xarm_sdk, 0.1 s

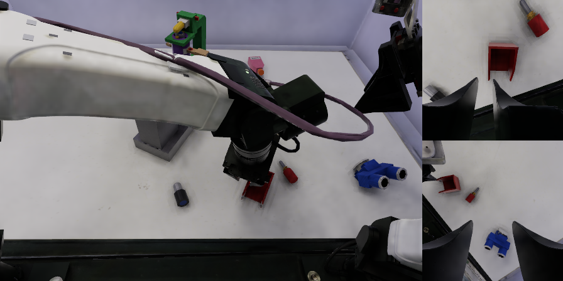R 244 -315 215, 42 56 -71, 79 -61 -2, 63. L 174 -114 69, 41 -20 -89, -43 -90 1, 23. Camera -85 -25 483, 64 -4 -76, -3 -100 3
right.set_servo_cartesian([243.9, -314.6, 214.5, -178.3, -44.4, 51.2])
right.set_gripper_position(588)
left.set_servo_cartesian([174.5, -113.9, 69.0, 179.6, -27.3, -25.3])
left.set_gripper_position(214)

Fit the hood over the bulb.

right.set_servo_cartesian([243.8, -314.6, 214.3, -178.3, -44.4, 51.2])
right.set_gripper_position(594)
left.set_servo_cartesian([177.8, -120.8, 73.3, 180.2, -29.1, -25.1])
left.set_gripper_position(218)
